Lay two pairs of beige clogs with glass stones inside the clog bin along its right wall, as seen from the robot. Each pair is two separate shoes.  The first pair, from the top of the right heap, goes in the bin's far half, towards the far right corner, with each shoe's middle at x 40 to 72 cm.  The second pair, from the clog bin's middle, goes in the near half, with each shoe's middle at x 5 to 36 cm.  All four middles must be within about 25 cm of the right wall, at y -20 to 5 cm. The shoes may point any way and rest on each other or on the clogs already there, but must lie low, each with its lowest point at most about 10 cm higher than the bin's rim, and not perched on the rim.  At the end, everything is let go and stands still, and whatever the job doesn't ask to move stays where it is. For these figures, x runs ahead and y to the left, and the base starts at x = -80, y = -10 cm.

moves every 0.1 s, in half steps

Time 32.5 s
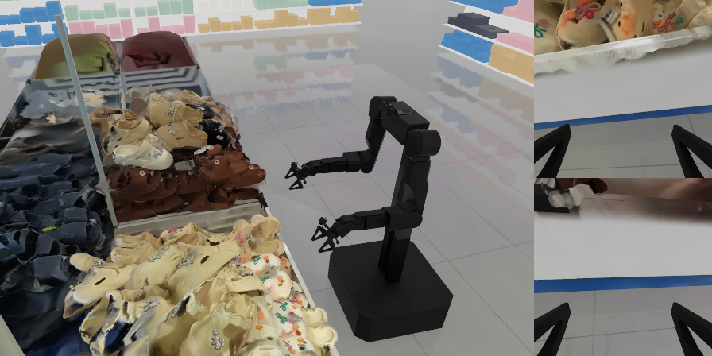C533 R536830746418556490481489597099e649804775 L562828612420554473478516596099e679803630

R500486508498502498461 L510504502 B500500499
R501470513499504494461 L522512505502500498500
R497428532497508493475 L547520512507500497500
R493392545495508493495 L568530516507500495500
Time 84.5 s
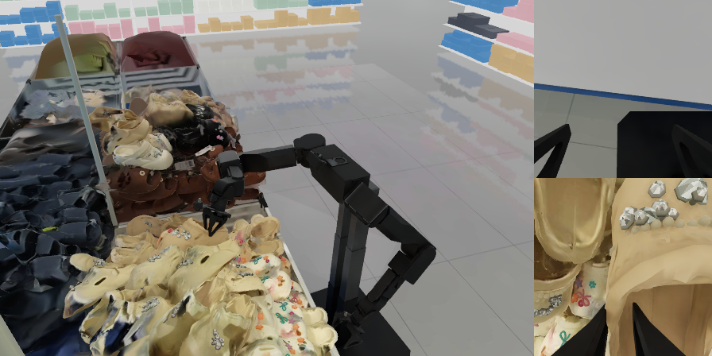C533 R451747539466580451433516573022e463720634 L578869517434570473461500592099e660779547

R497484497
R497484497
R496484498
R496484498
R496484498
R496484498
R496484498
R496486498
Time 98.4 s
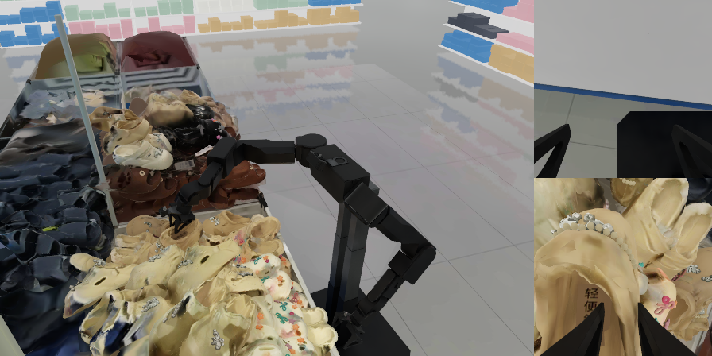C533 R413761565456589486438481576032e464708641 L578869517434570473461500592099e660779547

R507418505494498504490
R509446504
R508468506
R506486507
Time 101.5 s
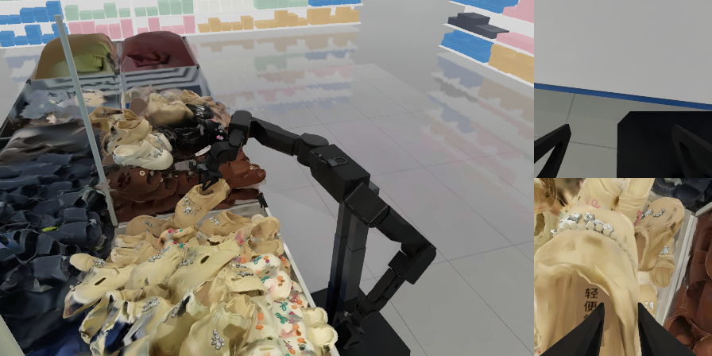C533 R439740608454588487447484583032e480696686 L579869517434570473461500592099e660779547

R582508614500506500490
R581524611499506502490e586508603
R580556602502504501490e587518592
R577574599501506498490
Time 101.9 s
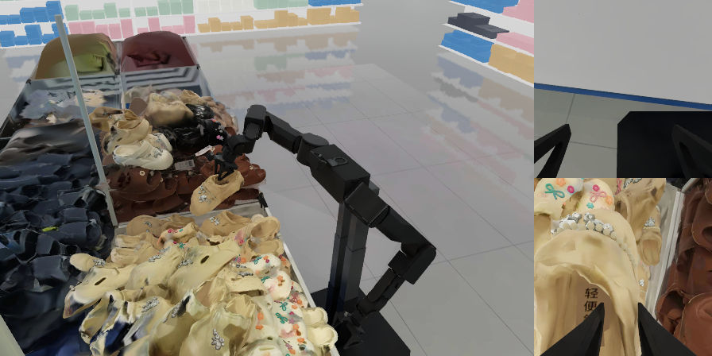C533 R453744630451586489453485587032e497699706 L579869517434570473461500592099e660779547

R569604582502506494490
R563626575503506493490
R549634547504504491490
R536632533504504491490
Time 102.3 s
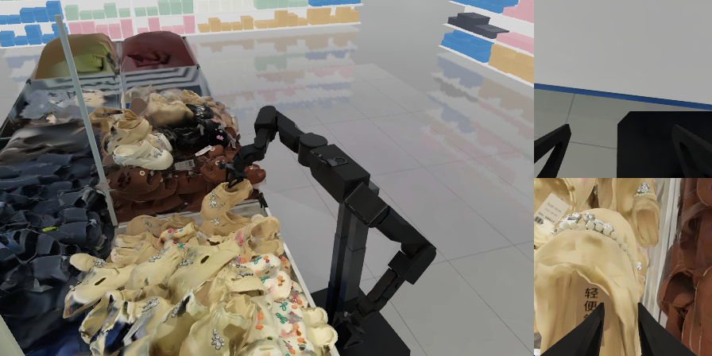C533 R461766643449586490458485590032e506705714 L578869517434570473461500592099e660779547

R519634506504502491490
R510636498504502491490
R500638485506500492490
R496638494508504492490
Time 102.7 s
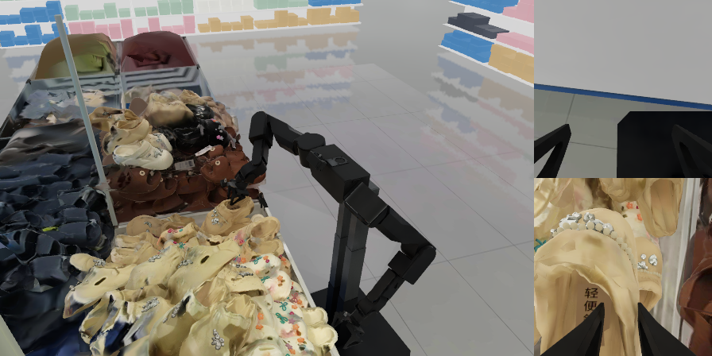C533 R462789641450586490459486590032e497712708 L578869517434570473461500592099e660779547

R495620491507502494490e453572458
R496604494505502493490e468570467
R491590490
R488588488
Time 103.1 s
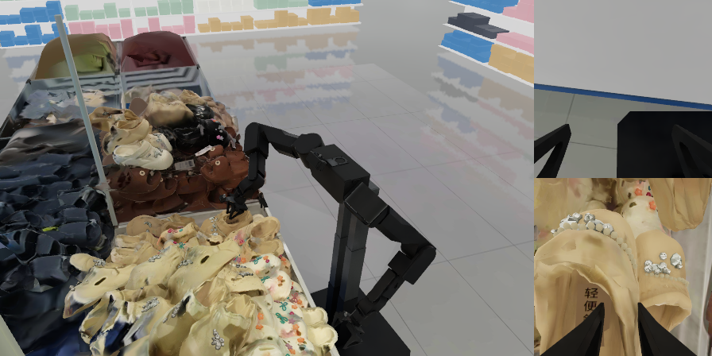C533 R460807637451587491459486590032e489723701 L578869517434570473461500592099e660779547

R498580495506502496490
R500568504506502496490
R502554510503502497490
R502546510
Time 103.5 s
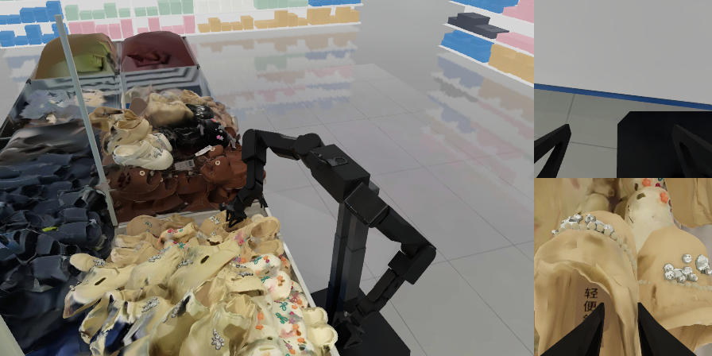C533 R459816636451587491459486590031e486729697 L578869517434570473461500592099e660779547

R503536508504502495490
R504528506504502495490
R504522506503502497521
R506520507503500497521
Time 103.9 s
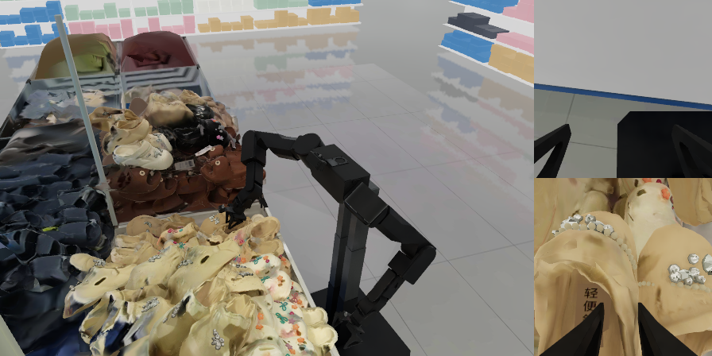C533 R459818636451587491459486590040e486730696 L578869517434570473461500592099e660779547

R506518507503500497519
R506518507
R508518506
R508518506
R508518506
R508518506
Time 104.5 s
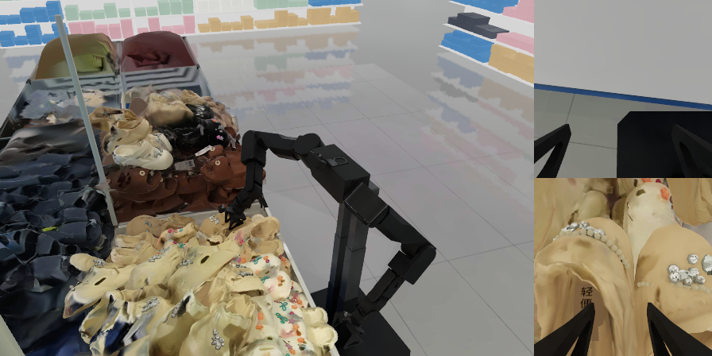C533 R458818636451587492459486590051e486730696 L578869517434570473461500592099e660779547

R508518506
R507516503
R506510501
R504504500
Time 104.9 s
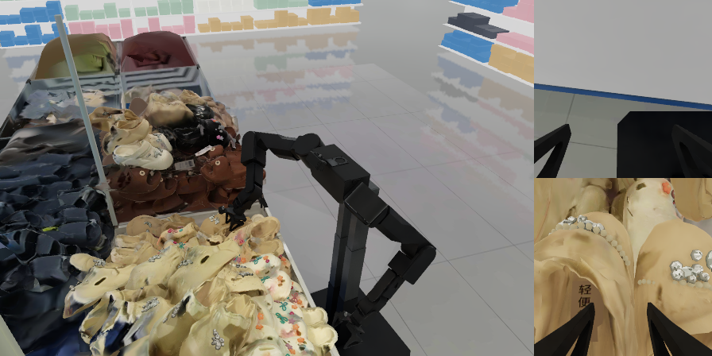C533 R459820637452588493459485590051e486731695 L578869517434570473461500592099e660779547

hold
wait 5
R504494500
R505484498
R511462496
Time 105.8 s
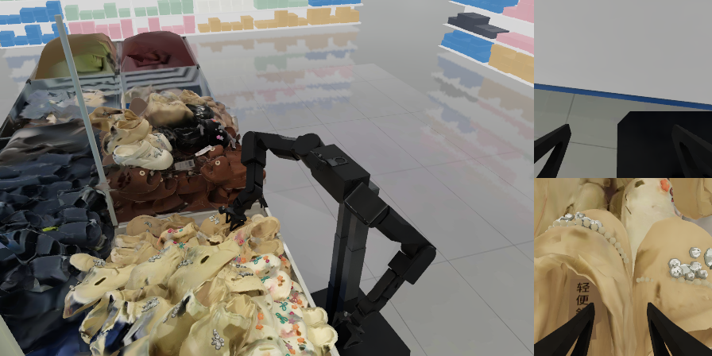C533 R459820637453588494460484590051e486731695 L578869517434570473461500592099e660779547

R516442494
R513412490
R514398497
R512382497496498505500
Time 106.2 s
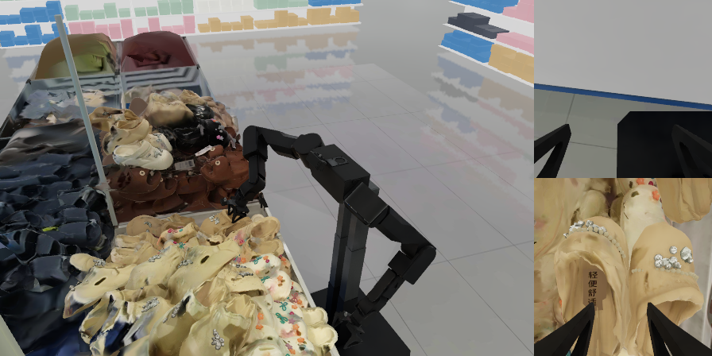C533 R463805637453588495460484590051e488723699 L578869517434570473461500592099e660779547

R512374497495498502500
R507384499494498504500
R502398501495498507500e537460535
R507422503e531474529
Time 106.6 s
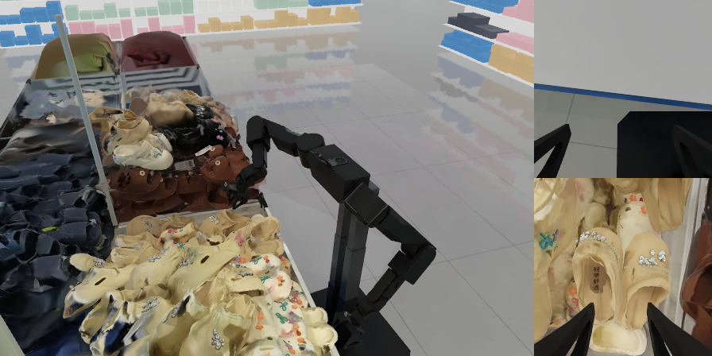C533 R465786638454589495459484590051e493714704 L578869517434570473461500592099e660779547

R503430499494500504500
R500446496496498505500
R497456497497498507500
R501474498
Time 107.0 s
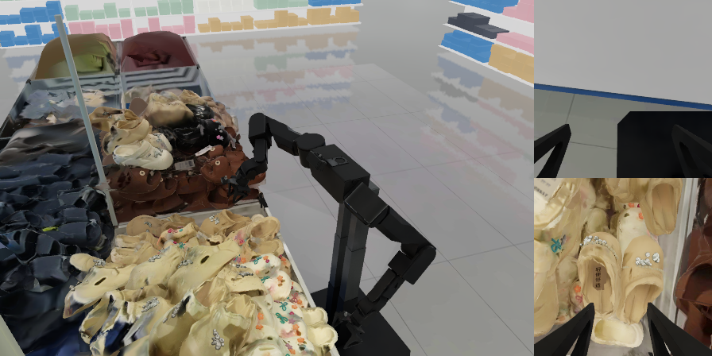C533 R465779638453588494459484590051e495711707 L578869517434570473461500592099e660779547

R500482500
R500488500
R500488500
R500488500
R500488500
R500488500
R502490501
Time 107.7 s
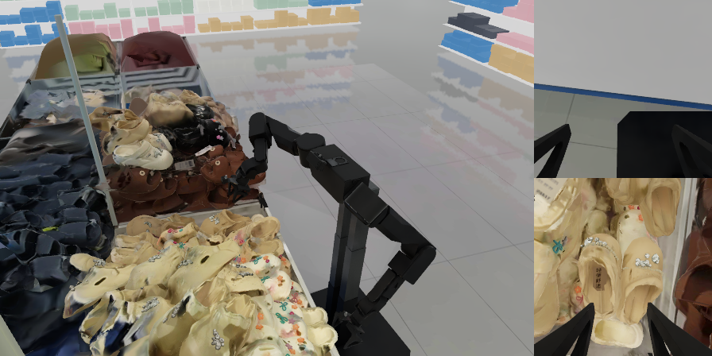C533 R465778638453588494459484590051e496711707 L578869517434570473461500592099e660779547

R502490501
R502490501
R499492502
R499492502
R499492502
R499492502
R499492502
R499492502
R499492502
R502494501
R503496499
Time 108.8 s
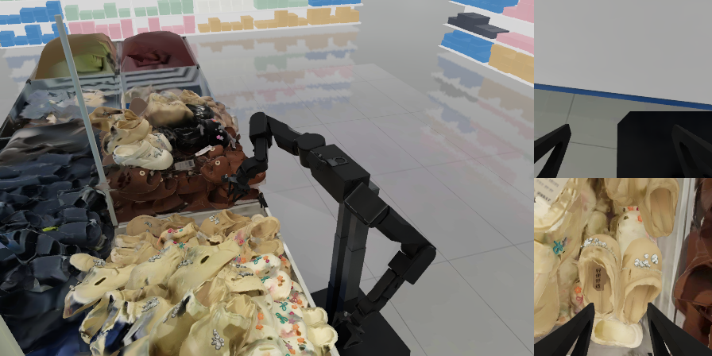C533 R465777638452587493459484590051e496710707 L578869517434570473461500592099e660779547

hold
hold
hold
hold
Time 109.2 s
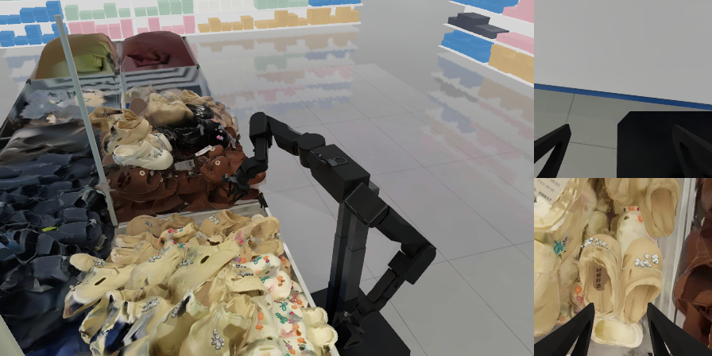C533 R465777638452587493459485590051e496710707 L578869517434570473461500592099e660779547

hold
hold
hold
hold
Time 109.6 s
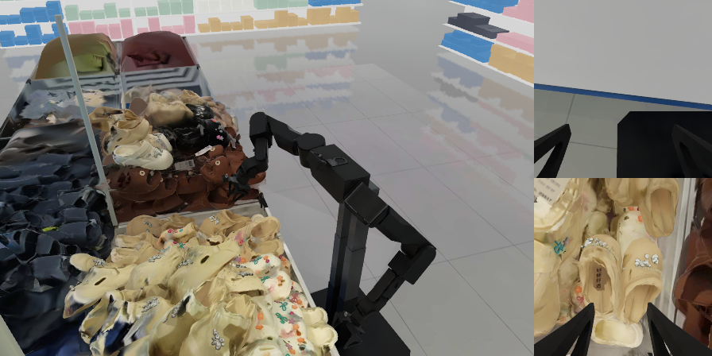C533 R465777638452587493459485590051e496710707 L578869517434570473461500592099e660779547

hold
hold
hold
hold
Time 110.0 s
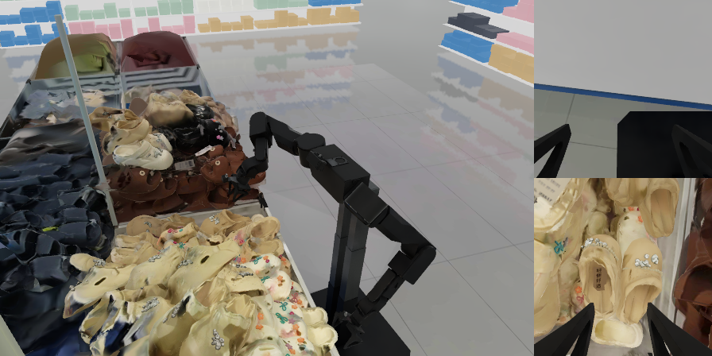C533 R465777638452587493459485590051e496710707 L578869517434570473461500592099e660779547

done
